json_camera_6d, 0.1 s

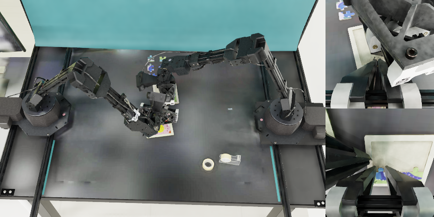R 18 -42 1521, 1 56 83, -9 -83 55, 13. L 0 -20 1504, 21 -49 85, 97 18 -14, 0. Camera 1254, 0 -56 -83
{"right": {"position": [0.018, -0.042, 1.521], "rotation": [-0.996, 0.082, -0.044, -0.093, -0.827, 0.555], "gripper": 0.013}, "left": {"position": [0.000, -0.020, 1.504], "rotation": [0.081, -0.855, -0.512, 0.975, 0.175, -0.137], "gripper": 0.000}}

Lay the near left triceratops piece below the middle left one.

{"right": {"position": [0.020, -0.042, 1.522], "rotation": [-0.995, 0.092, -0.040, -0.099, -0.824, 0.557], "gripper": 0.012}, "left": {"position": [-0.003, -0.015, 1.514], "rotation": [0.098, -0.862, -0.498, 0.977, 0.180, -0.118], "gripper": 0.000}}
